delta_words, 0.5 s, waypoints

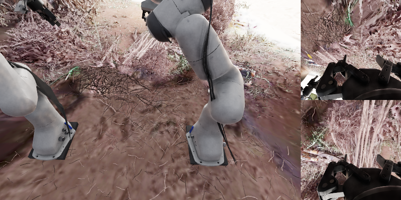R 17 475 1050, -6 99 12, -95 -9 30, 88. L -567 426 965, 40 91 12, -73 23 65, 88. Camera 773, 0 76 65, 100 0 0

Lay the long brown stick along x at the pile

done
